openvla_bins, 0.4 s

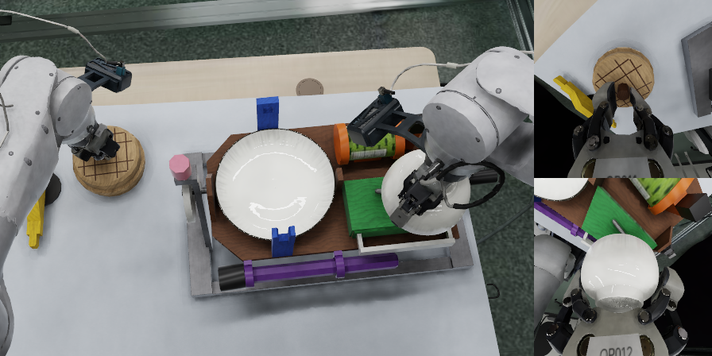R 213 20 835, 0 37 93, 71 -65 26, 119. L -273 -46 1039, 7 25 97, 90 40 -16, 22. Camera 1014, 0 -37 -93

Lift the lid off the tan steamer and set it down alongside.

128 128 128 128 128 128 157 128 126 121 128 128 127 0
